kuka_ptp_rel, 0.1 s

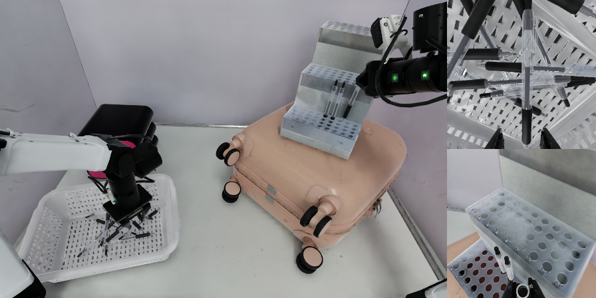R joints 21 79 100 -51 9 4, 372 -291 425, 85 17 -49, 19 -98 0, 9. L joints -35 96 60 -56 -1 -83, 224 247 72, -1 3 -100, 74 -67 -3, 30. Camera -176 8 685, 76 1 -65, 3 -100 2

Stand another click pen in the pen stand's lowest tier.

R: PTP_REL {A1 0.04, A2 -0.44, A3 -1.87, A4 1.26, A5 0.01, A6 0.08}
R: GRIP(0.0)
L: PTP_REL {A1 -0.01, A2 0.15, A3 -0.57, A4 0.78, A5 0.00, A6 -0.01}
L: GRIP(30.9)
